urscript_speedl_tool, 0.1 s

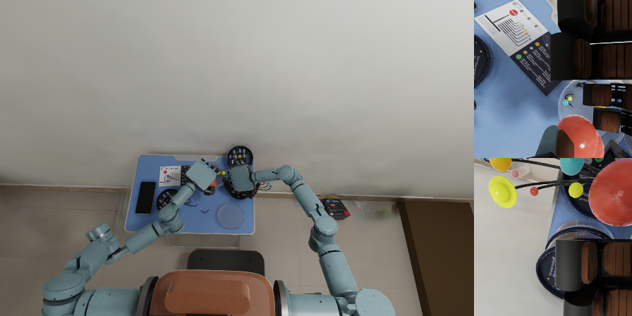R 64 1205 448, 52 70 49, 84 -33 -43, 137, tips -79 -46 123, -121 -198 98, -97 -212 92, -14 -81 61, 5 -92 53. L -117 1178 434, -27 96 0, 24 7 97, 26, tips -67 80 101, -76 125 112, -47 119 104, -12 82 61, 8 92 53. Camera 1285, 1 91 42, 100 -2 0

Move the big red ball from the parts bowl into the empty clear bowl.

speedl(in_tool([0.000, 0.000, 0.000, 0.00, 0.00, 0.00]), a=5) # right
rq_move(12) # right
set_thumb([0.000, 0.000, 0.000]) # right
set_index([0.000, 0.000, 0.000]) # right
set_middle([0.000, 0.000, 0.000]) # right
set_ring([0.000, 0.000, 0.000]) # right
set_little([0.000, 0.000, 0.000]) # right
speedl(in_tool([-0.054, -0.189, -0.118, -0.09, -0.05, 0.35]), a=5) # left
rq_move(214) # left
set_thumb([0.000, 0.000, 0.000]) # left
set_index([0.000, 0.000, 0.000]) # left
set_middle([0.000, 0.000, 0.000]) # left
set_ring([0.000, 0.000, 0.000]) # left
set_little([0.000, 0.000, 0.000]) # left
